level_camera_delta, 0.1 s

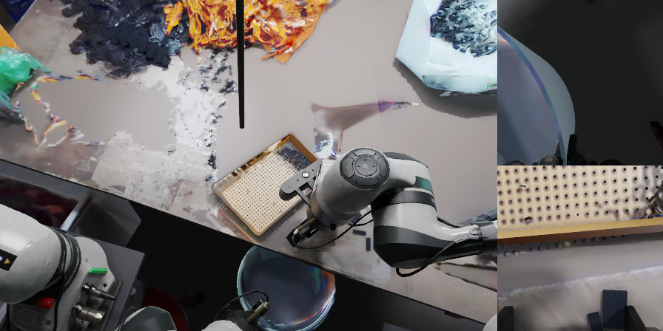R 154 846 201, -7 100 -3, 81 7 58, 89. L 19 904 12, 25 94 23, -68 34 -65, 5. Camera 851, 1 92 39, 100 -1 0

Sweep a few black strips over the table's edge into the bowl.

R467500470500488498500 L500500500500500500495
